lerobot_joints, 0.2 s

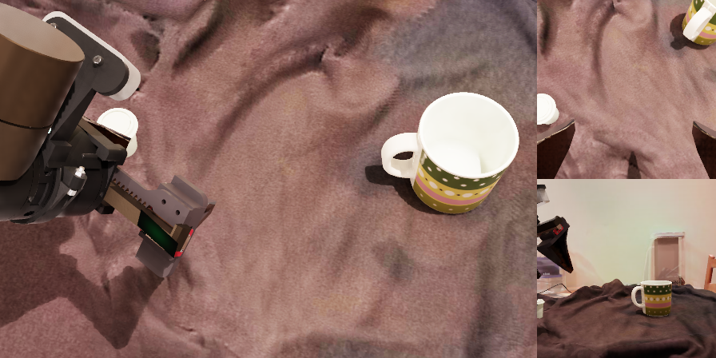R joints -28 77 44 -17 5 -4, 306 -179 124, 50 -39 -77, -47 -87 14, 88. Camera 62 -317 630, 45 11 -88, 23 -97 0
{"j1.pos": -27.8, "j2.pos": 76.6, "j3.pos": 44.3, "j4.pos": -16.8, "j5.pos": 5.4, "j6.pos": -4.0, "grip.pos": 100}

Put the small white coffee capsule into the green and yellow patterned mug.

{"j1.pos": -23.2, "j2.pos": 79.4, "j3.pos": 49.6, "j4.pos": -24.5, "j5.pos": 3.0, "j6.pos": -2.2, "grip.pos": 100}
